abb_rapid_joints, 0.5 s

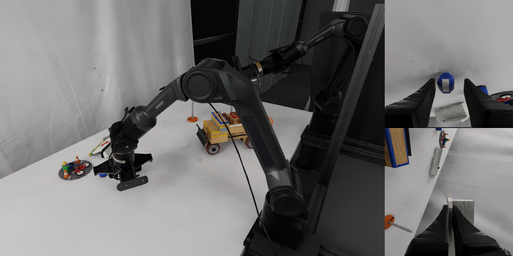R joints 29 84 -41 -39 -22 -63, 343 -55 233, 71 63 -32, 16 30 94, 5. L joints 19 123 -73 -45 34 -95, 455 356 26, 44 -26 -86, 52 85 1, 41. Camera -47 715 497, 50 -73 -47, -83 -56 0
T_ROB_R: MoveAbsJ [28.8,83.7,-40.6,-39.2,-21.9,-63.4], vmax, fine, tool0;
T_ROB_R: g_MoveTo 5.0;
T_ROB_L: MoveAbsJ [19.2,123.1,-72.9,-45.1,33.6,-95.0], vmax, fine, tool0;
T_ROB_L: g_MoveTo 41.2;

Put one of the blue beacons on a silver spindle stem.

T_ROB_R: g_MoveTo 0.0;
T_ROB_L: MoveAbsJ [18.7,123.9,-73.0,-46.7,32.8,-93.8], vmax, fine, tool0;
T_ROB_L: g_MoveTo 42.4;
